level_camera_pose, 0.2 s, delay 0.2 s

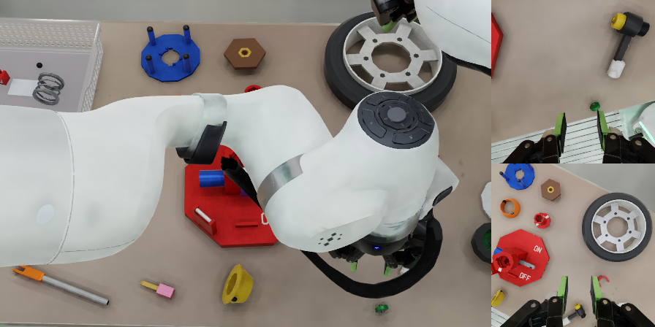R 188 543 502, -14 94 30, 91 0 42, 28. L 169 769 250, 11 99 -6, 97 -12 -20, 38. Camera 861, -1 88 47, 100 1 0
R547636375486594530591500542028 L542692313511599494597488480038

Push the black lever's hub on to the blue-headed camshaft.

R547636376486594530591501542029 L559699315503600503586499450039
